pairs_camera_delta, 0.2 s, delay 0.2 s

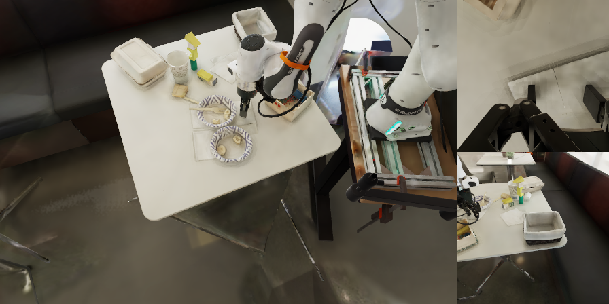R 64 -168 1175, -2 44 90, -18 88 -44, 56. Camera 975, 0 -46 -89

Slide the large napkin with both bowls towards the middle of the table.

position x=+1 y=-23 z=+23 rotation rx=-1.1 ry=+1.7 rz=-1.4 grip=-1
